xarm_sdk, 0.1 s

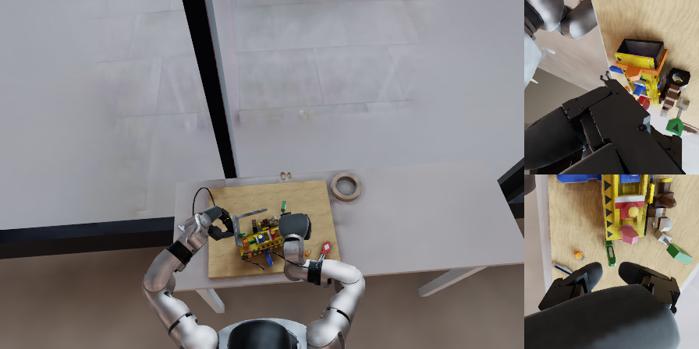R 338 -106 133, 16 -17 -97, 96 26 11, 19, tips -11 63 126, -11 90 123, -47 34 57. L 332 88 161, -35 -76 -55, 89 -9 -45, 15, tips 23 67 119, 27 89 124, 51 33 44. Camera -41 -21 1173, 49 0 -87, -3 -100 -2
right.set_servo_cartesian([337.7, -106.0, 133.4, 173.3, 11.6, 103.6])
right.set_gripper_position(169)
right.move_thumb(-11.0, 63.1, 125.7)
right.move_index(-11.0, 90.0, 123.1)
right.move_middle(-47.3, 34.5, 56.9)
left.set_servo_cartesian([331.9, 87.9, 160.7, -140.5, 44.6, 114.6])
left.set_gripper_position(137)
left.move_thumb(22.8, 66.6, 118.6)
left.move_index(27.2, 89.4, 123.9)
left.move_middle(51.0, 33.2, 44.4)

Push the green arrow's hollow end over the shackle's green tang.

right.set_servo_cartesian([343.8, -114.9, 127.2, 177.7, 14.2, 103.0])
right.set_gripper_position(227)
right.move_thumb(-11.0, 63.3, 125.7)
right.move_index(-10.8, 89.5, 123.0)
left.set_servo_cartesian([337.1, 94.6, 164.6, -139.4, 41.5, 112.6])
left.set_gripper_position(0)
